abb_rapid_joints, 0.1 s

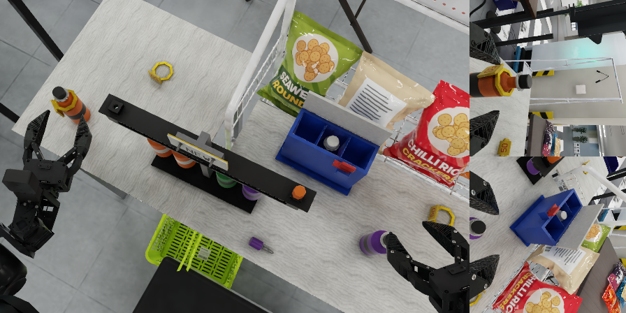R joints -82 -90 90 -135 -82 36 -2, 416 -205 209, 51 49 -71, 70 -71 1, 61. L joints 50 45 2 -107 38 -33 33, 338 496 114, 92 37 -14, 37 -93 -7, 69. Camera 208 27 975, 23 12 -96, 46 -89 0
T_ROB_R: MoveAbsJ [-81.9,-89.5,90.5,-134.5,-82.1,35.7,-2.0], vmax, fine, tool0;
T_ROB_R: g_MoveTo 61.2;
T_ROB_L: MoveAbsJ [49.5,44.8,2.3,-106.5,37.5,-32.9,33.4], vmax, fine, tool0;
T_ROB_L: g_MoveTo 69.2;

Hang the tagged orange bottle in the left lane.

T_ROB_R: g_MoveTo 62.0;
T_ROB_L: MoveAbsJ [58.8,52.5,10.5,-99.1,48.1,-37.4,9.3], vmax, fine, tool0;
T_ROB_L: g_MoveTo 70.0;
